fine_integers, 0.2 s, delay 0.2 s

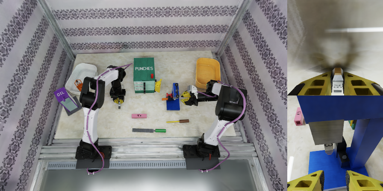R 305 -227 84, 16 90 -41, 98 -18 1, 26. L 321 178 14, -35 -2 -93, 0 -100 2, 12. Camera -162 3 957, 49 1 -87, -1 -100 -2
30475,-22694,8356,-16667,-14040,-10885,2633,32095,17847,1382,30655,-14,-5607,1212

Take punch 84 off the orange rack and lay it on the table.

30458,-22687,8337,-16671,-14017,-10868,2700,31608,18157,1471,30741,39,-6010,970
